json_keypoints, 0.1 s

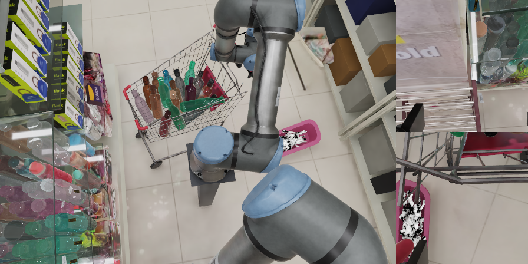R -272 -774 -243, 1 1 -100, 34 -94 -1, 87. L 371 303 436, 48 0 -88, -3 -100 -2, 88. Camera 78 -1 1015, -5 -35 -94, -99 13 0
{"right": {"points": [-272.9, -775.0, -123.2, -290.8, -723.7, -242.9, -253.8, -824.5, -243.5]}, "left": {"points": [312.8, 302.8, 541.3, 368.9, 249.0, 435.2, 372.3, 356.5, 437.1]}}

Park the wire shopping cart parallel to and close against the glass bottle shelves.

{"right": {"points": [-283.8, -788.0, -122.9, -302.8, -737.0, -242.6, -263.7, -837.1, -243.1]}}
